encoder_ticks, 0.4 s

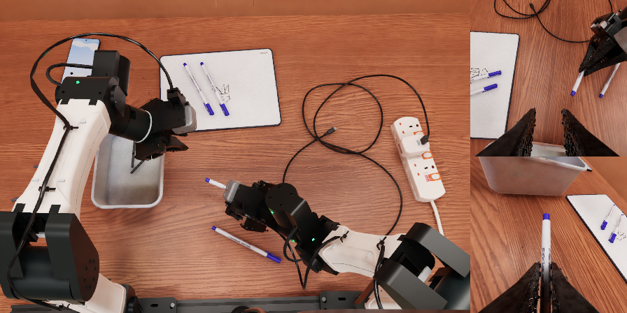R joints 47 88 19 39 -5 -28, 244 22 69, 55 67 -50, 84 -40 38, 8. L joints -4 98 80 -67 39 80, 319 121 178, 3 -64 -77, -100 -7 2, 24. Camera 7 24 905, 35 -1 -93, -3 -100 0
2581,3052,2259,2493,1992,1729,8,2004,3158,2956,1288,2494,2961,24

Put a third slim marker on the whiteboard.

2515,3013,2251,2586,1944,1464,2,2004,3158,2956,1288,2494,2961,24
